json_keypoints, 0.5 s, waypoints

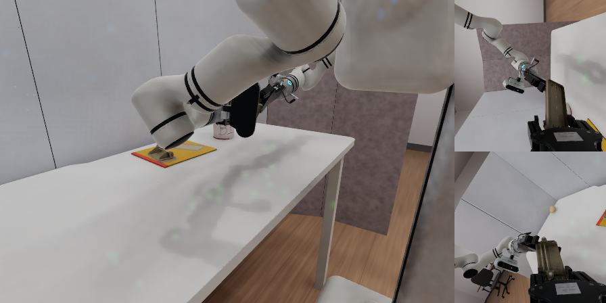R 284 7 171, 0 97 -23, 56 -19 -81, 45. L 315 73 182, 36 -93 -8, 5 10 -99, 60. Camera -87 619 287, 57 -76 -32, -80 -60 0
{"right": {"points": [282.9, -110.3, 198.4, 265.2, 12.8, 197.5, 301.8, 0.4, 144.8]}, "left": {"points": [272.0, 184.9, 191.1, 317.3, 77.4, 142.1, 313.0, 69.2, 222.0]}}

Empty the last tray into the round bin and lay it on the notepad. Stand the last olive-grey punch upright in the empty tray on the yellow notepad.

{"right": {"points": [283.1, -110.2, 198.8, 278.1, 8.6, 179.6, 289.3, 4.8, 163.5]}, "left": {"points": [248.9, 218.5, 190.5, 294.5, 111.4, 140.4, 290.3, 102.8, 221.4]}}
